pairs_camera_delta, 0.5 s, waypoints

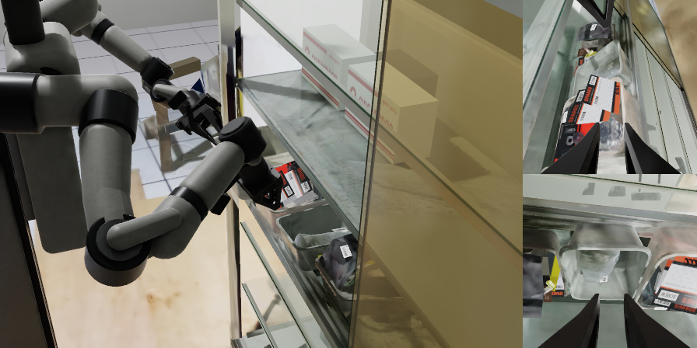R 22 55 1278, 39 65 66, -46 -49 75, 19. L -94 -77 1444, 59 70 -41, -72 68 12, 20. Camera 892, 0 -85 -53

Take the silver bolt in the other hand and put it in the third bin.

done
